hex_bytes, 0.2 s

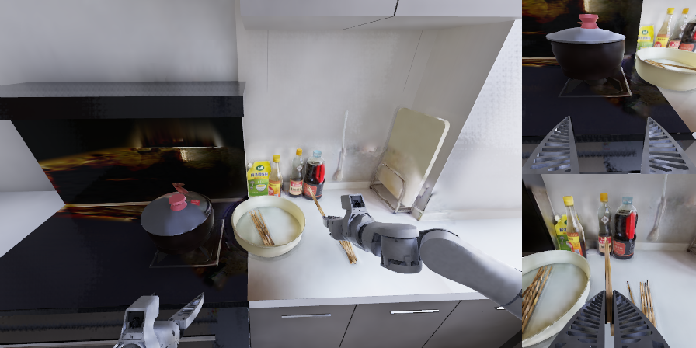R 235 509 568, -10 55 83, 99 1 12, 10. L -226 575 329, -1 50 87, 100 0 1, 119. Base. Camera 642, 0 50 87, 100 0 0

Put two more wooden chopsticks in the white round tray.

82359A8AC9657F36EBF7680080080080080080002B800800800
